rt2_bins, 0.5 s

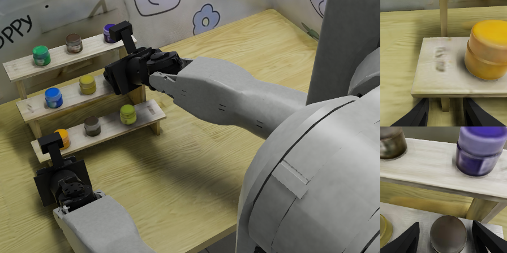R 738 -55 135, 86 1 -50, 1 -100 0, 57. L 672 167 23, 89 -18 -42, -20 -98 0, 36. Base. Camera -100 436 909, 54 -45 -71, -64 -77 0

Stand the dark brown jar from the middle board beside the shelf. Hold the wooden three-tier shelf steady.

0 128 127 130 128 128 128 255 128 128 128 129 128 130 255 128 128 128
